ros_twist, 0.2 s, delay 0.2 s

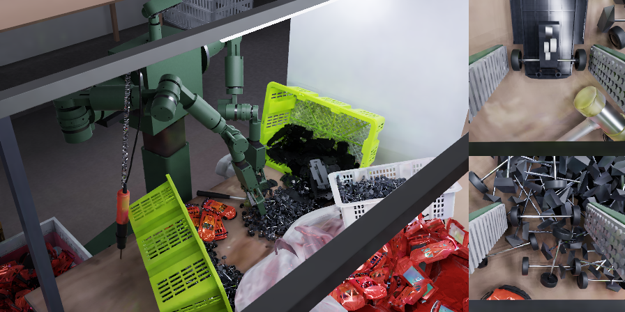R 448 -6 32, 27 17 -95, 85 -50 15, 68. L 356 106 13, 0 0 -100, 90 -43 0, 69. Camera 1213 -1298 1292, -46 68 -56, 83 56 0

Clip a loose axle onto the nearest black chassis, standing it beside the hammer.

right_twist: {linear: {x: 0.000, y: 0.000, z: 0.000}, angular: {x: 0.02, y: 0.01, z: -0.02}}
right_gripper: {position: 0.068}
left_twist: {linear: {x: 0.001, y: 0.000, z: 0.002}, angular: {x: 0.00, y: 0.00, z: 0.00}}
left_gripper: {position: 0.069}
